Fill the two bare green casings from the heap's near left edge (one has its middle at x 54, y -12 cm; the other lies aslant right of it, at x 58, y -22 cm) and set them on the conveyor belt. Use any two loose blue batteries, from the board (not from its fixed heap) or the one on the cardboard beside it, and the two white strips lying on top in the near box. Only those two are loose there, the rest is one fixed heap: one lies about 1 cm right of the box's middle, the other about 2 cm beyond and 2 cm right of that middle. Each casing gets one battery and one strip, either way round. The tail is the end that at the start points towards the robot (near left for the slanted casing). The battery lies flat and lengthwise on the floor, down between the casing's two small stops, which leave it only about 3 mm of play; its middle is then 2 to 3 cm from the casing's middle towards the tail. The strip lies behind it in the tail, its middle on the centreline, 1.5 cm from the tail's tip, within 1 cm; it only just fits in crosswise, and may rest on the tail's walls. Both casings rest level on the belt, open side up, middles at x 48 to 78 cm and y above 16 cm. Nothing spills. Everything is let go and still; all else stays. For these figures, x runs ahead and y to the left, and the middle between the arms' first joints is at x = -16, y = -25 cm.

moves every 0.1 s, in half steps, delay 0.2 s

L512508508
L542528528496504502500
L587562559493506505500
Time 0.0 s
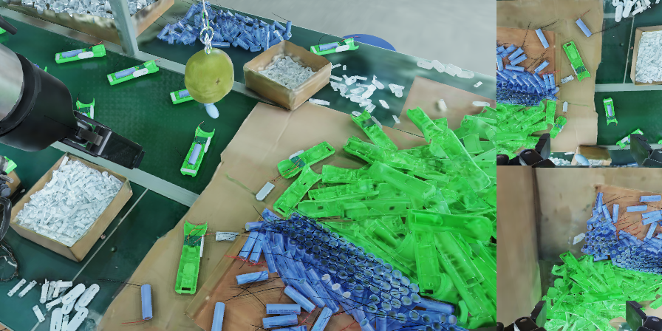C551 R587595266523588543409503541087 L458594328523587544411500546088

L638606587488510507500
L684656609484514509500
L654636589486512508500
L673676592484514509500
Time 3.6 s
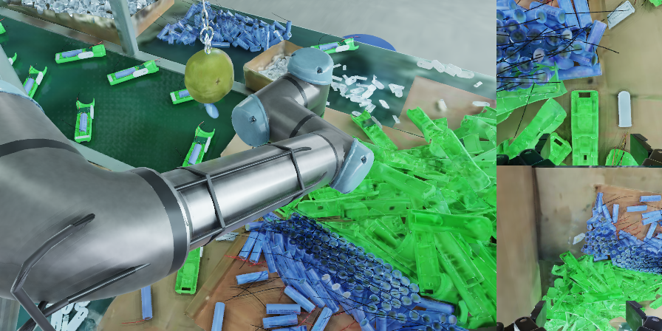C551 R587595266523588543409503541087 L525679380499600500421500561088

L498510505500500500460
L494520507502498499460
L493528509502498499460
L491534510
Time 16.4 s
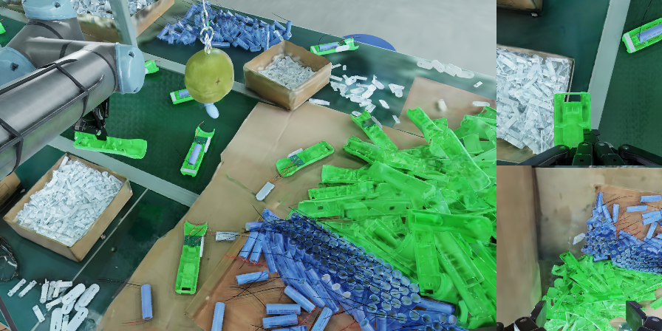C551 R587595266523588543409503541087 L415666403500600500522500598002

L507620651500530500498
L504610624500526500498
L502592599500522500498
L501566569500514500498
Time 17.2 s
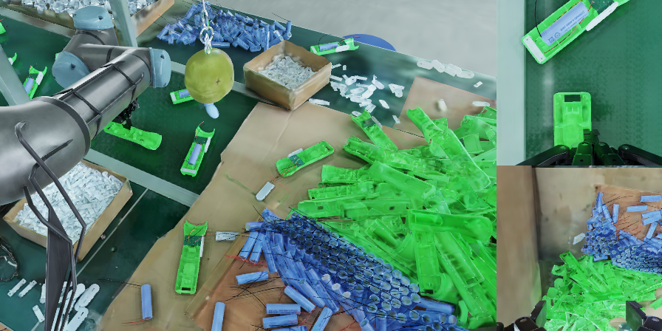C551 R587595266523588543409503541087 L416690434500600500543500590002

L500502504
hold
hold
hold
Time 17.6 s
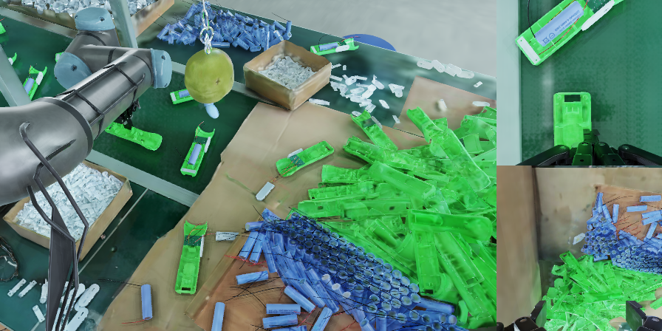C551 R587595266523588543409503541087 L416691435500600500544500590002

hold
L500502500
L500506500
L500510500
L500512500
L500512500
L499512498
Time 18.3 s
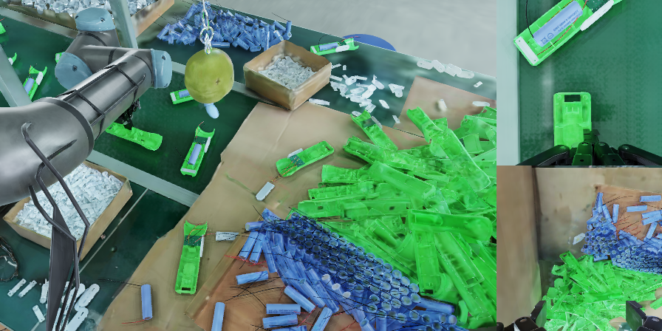C551 R587595266523588543409503541087 L416692435500600499544500590002

L499512498
L501512497
L501510497
L501510497
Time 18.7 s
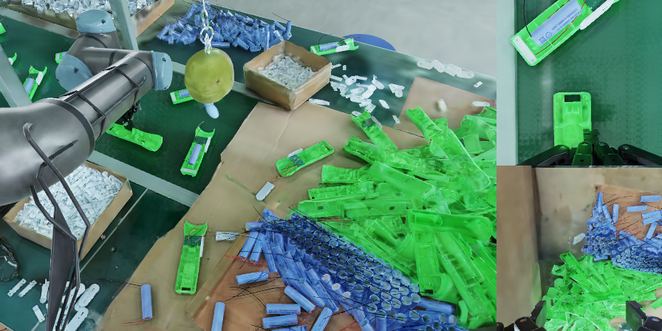C551 R587595266523588543409503541087 L416693436500600500544500590002

L501510497
L501510497
L499510498
L499510498
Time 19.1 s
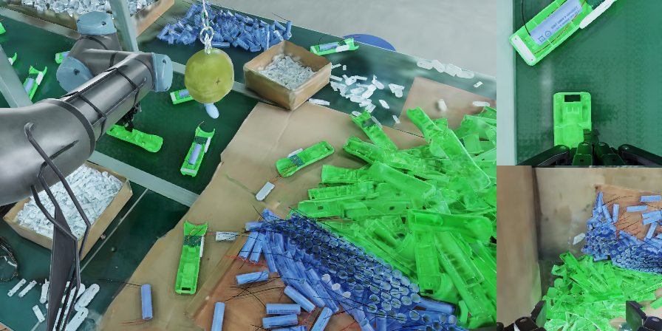C551 R587595266523588543409503541087 L416694436500600500544500590002

L499512498
L501512497
L501510497
L501506497
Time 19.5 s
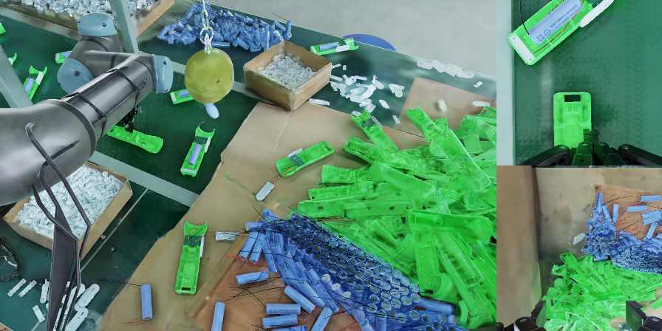C551 R587595266523588543409503541087 L416695436500600500544500590002

L501504497
L501504497
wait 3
L499502498500500500514
L499502498500500500513
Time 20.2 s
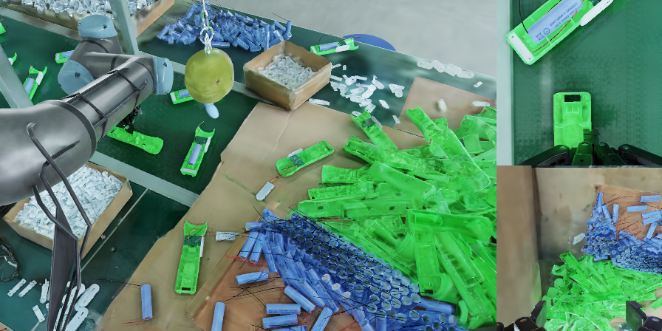C551 R587595266523588543409503541087 L416696436500600500544500590002

L499500498500500500513
L499500498500500500513
hold
hold
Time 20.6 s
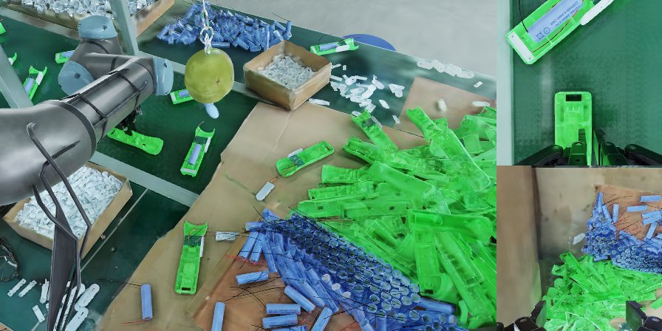C551 R587595266523588543409503541087 L416696435500600500544500590014

hold
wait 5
L500486500
L500476500
L500466500
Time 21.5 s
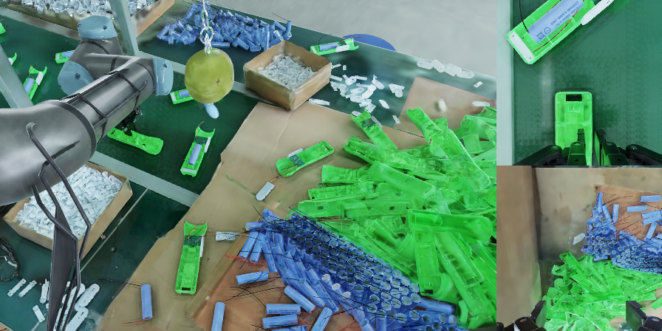C551 R587595266523588543409503541087 L416696435500600500544500590015

L500464500
L501472502
L501482502
L501490502
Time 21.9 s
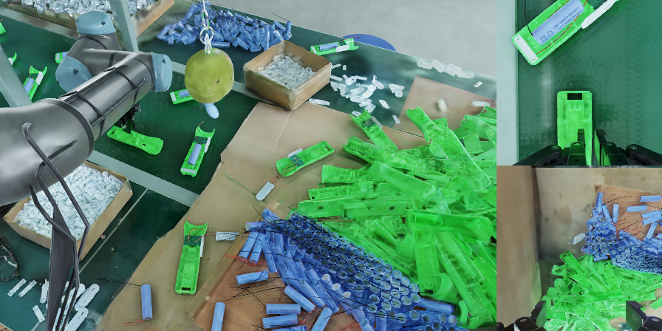C551 R587595266523588543409503541087 L416693435500600500544500590015

L501494502
hold
hold
hold
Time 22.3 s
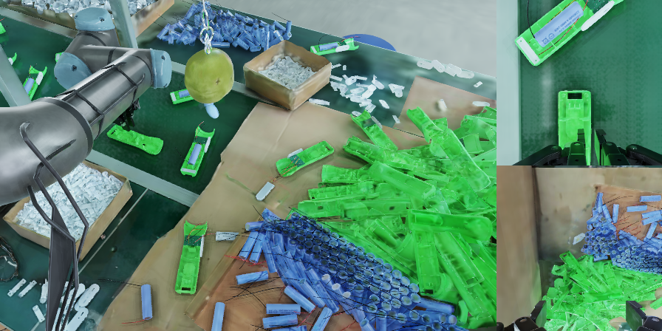C551 R587595266523588543409503541087 L416691435500600500544500590015

hold
L501496493500498500500
L499480472500494500500
L499458440500488500500
L497438399500482500500
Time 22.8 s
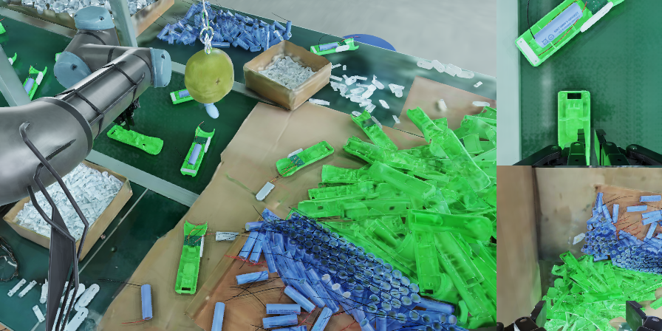C551 R587595266523588543409503541087 L416690435500600500543500590015

L496418356500476500500
L493408317500470500500
L490406283500466500500
L488414258500464500500
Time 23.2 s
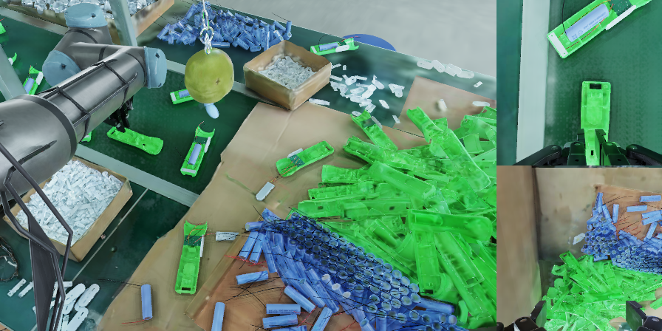C551 R587595266523588543409503541087 L416683425500600500537500593015

L489440307500472500500
L488452301500472500500
L487466304500474500500
L487476302500474500500
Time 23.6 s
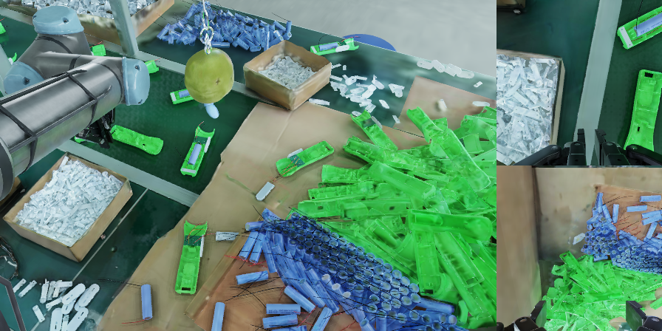C551 R587595266523588543409503541087 L415672400500600500524500597015

L486486317500476500500
L489494355500482500500
L491500402498488501500
L495502441498492501500
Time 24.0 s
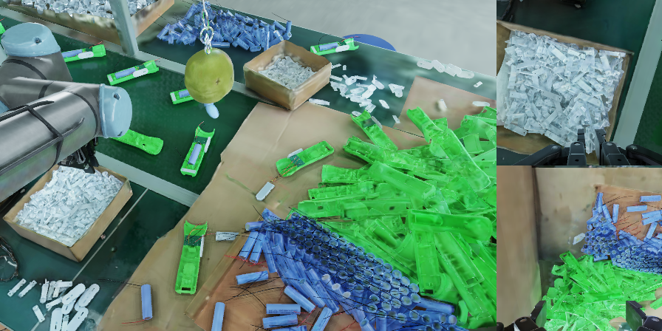C551 R587595266523588543409503541087 L413668377500600500514500599015

L498504468
L499504483
L500504489
L500504494
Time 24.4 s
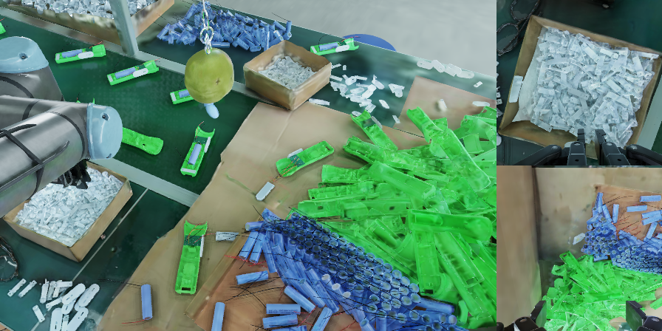C551 R587595266523588543409503541087 L412668368500600500510500600015

L500504496
L499504498
L499504498
hold
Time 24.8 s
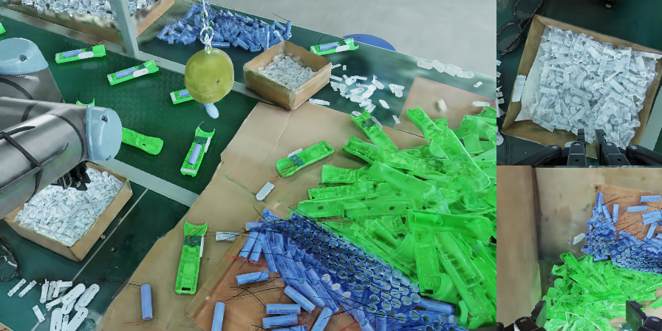C551 R587595266523588543409503541087 L412668368500600500509500600015

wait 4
L510500498
L537496495
L579490487500496500500
L626482475500494500500
L669476458500490500500
L706472438500488500500
L730468417500486500500
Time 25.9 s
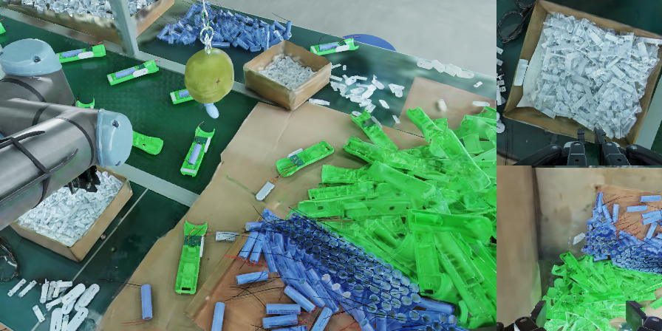C551 R587595266523588543409503541087 L420667366500600500508500600015

L742468395502486499500
L686474411502488499500
L683476398500488500500
L674478386500488500500
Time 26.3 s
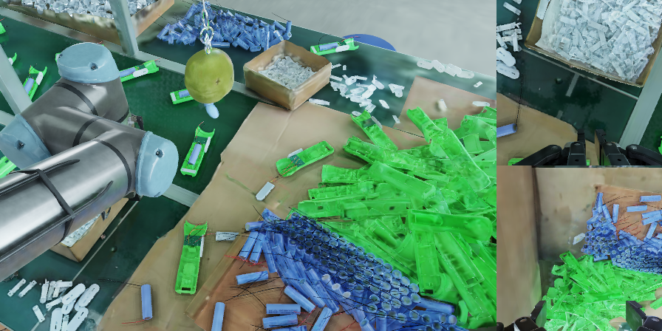C551 R587595266523588543409503541087 L446664358500600500503500600015

L674478371500488500500
L665480362500488500500
L645482366500488500500
L617486382500490500500
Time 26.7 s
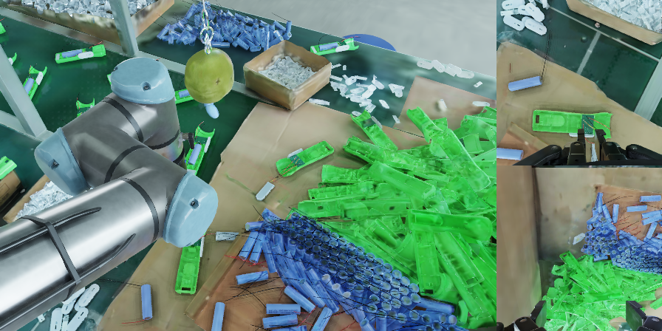C551 R587595266523588543409503541087 L468661345500600500498500600015

L583490409500492500500
L553494439
L528496464
L514498481
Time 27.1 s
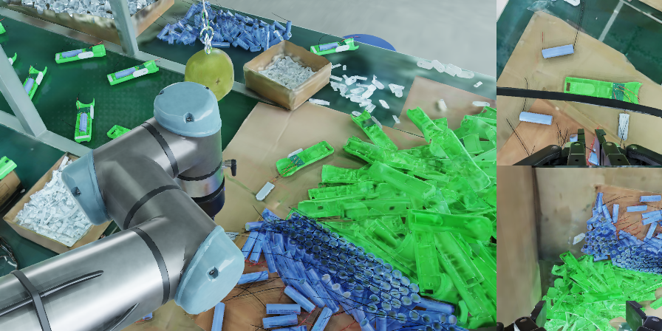C551 R587595266523588543409503541087 L483659330500600500494500600015

L507498491
L505498496
hold
hold
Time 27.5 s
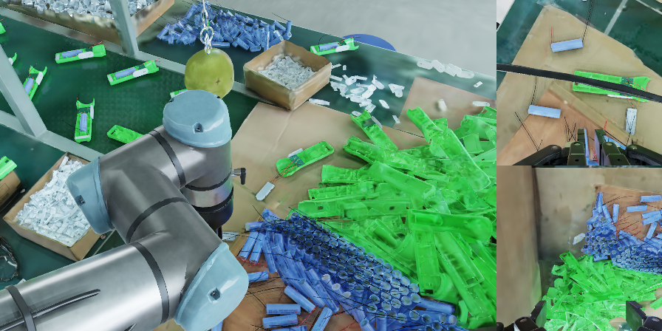C551 R587595266523588543409503541087 L486659327500600500493500600015

L506496504
L522492517497500499500
L546488537495500498500
L576484562493498499500
L605484586490498498500
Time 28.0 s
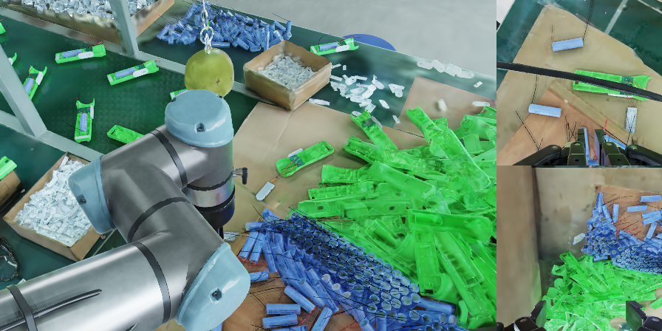C551 R587595266523588543409503541087 L487659328500600500492500600015

L631488612488498498500
L653498633486498497500
L669514650483498496500
L679534664481496497500
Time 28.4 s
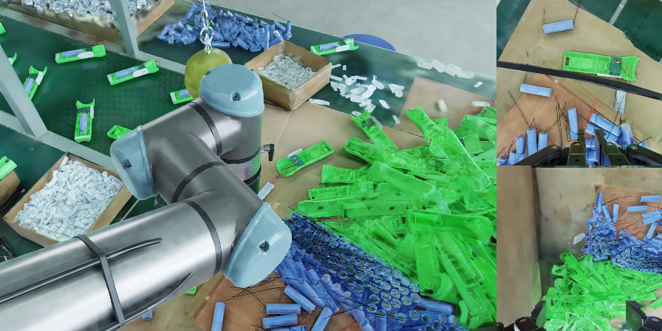C551 R587595266523588543409503541087 L498657337500600496492504600015

L681556669481496497500
L678578673481496497500
L668598668481496497500
L651614660482496494500
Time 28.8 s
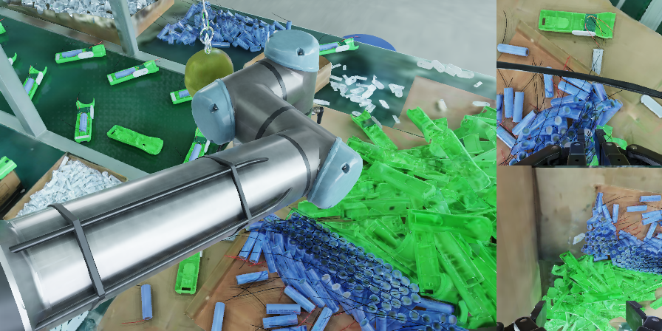C551 R587595266523588543409503541087 L519660355502599489491511599015

L634622645483496496500
L613624631485496495500
L591618609488496496500
L571602587490498496500
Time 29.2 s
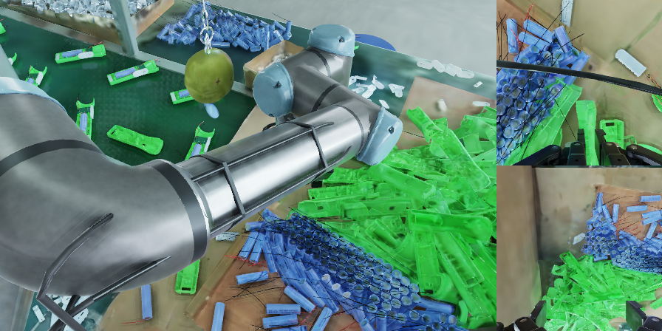C551 R587595266523588543409503541087 L538672374503598482489518598015

L548580562492498497500
L530554540495500498500
L516532524
L508518514
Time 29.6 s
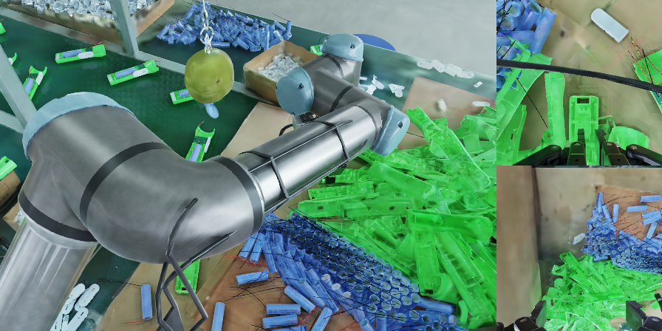C551 R587595266523588543409503541087 L548684385505597477488523597015

L503510507
L500506504
L499504503
hold
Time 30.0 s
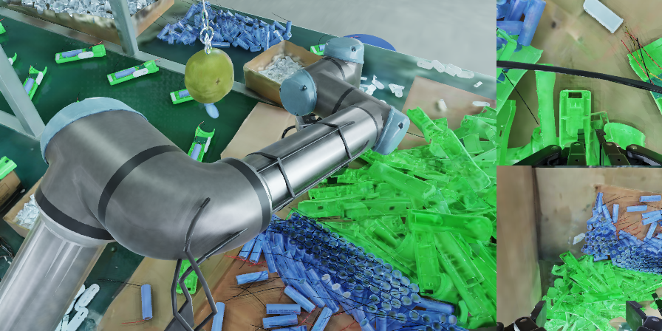C551 R587595266523588543409503541087 L549687387505597477488524596015

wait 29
L500506500
L501510497
L501516497498502501500
L502520495
L502522495
L502522495
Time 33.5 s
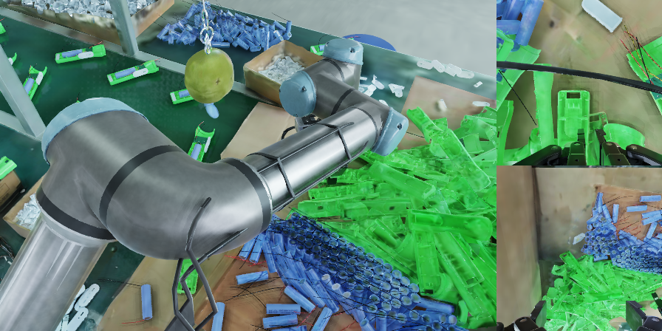C551 R587595266523588543409503541087 L549688388505597476489524596015

L502522495
L500520496499502503500
L500520496
L500518496
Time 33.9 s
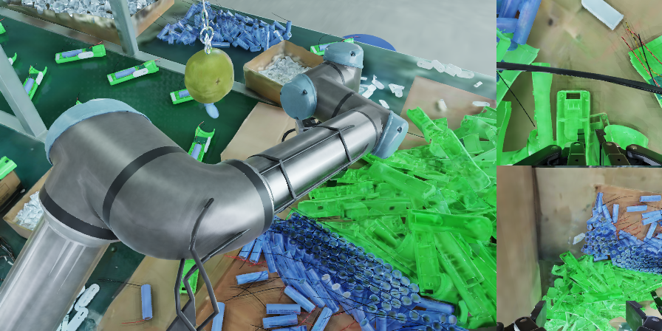C551 R587595266523588543409503541087 L549689387505597476489524596015

L500516496
L500516496
L501516497
L499516498498502501500
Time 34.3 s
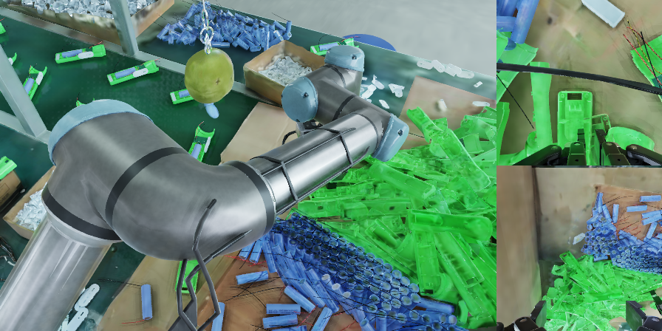C551 R587595266523588543409503541087 L550691387504597476489525596015

L499514498
L499514498
L501514497
L501512497
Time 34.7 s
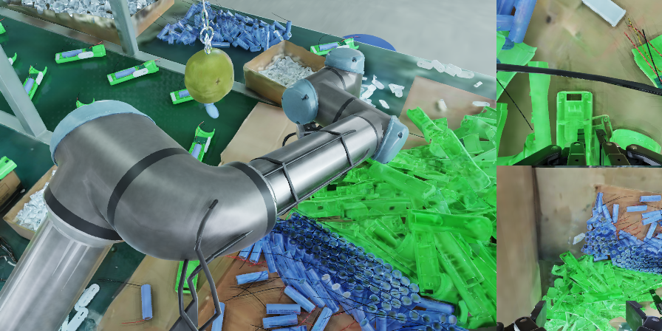C551 R587595266523588543409503541087 L550692386504597476490525596015

L501512497
L501512497500502500500
L500514496
L500512496
